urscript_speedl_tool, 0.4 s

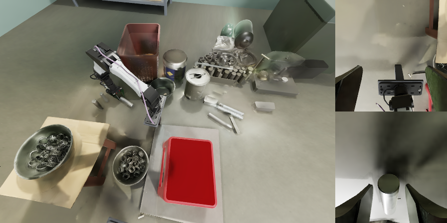R -383 785 551, 10 99 -9, 58 1 81, 43. L -492 301 -240, -45 89 12, 24 -1 97, 87. Camera 811, 0 88 47, 100 0 0

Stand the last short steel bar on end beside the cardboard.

speedl(in_tool([-0.067, 0.002, 0.036, -0.02, -0.31, -0.01]), a=5) # right
rq_move(126) # right
speedl(in_tool([0.000, 0.000, 0.000, 0.00, 0.00, 0.00]), a=5) # left
rq_move(0) # left
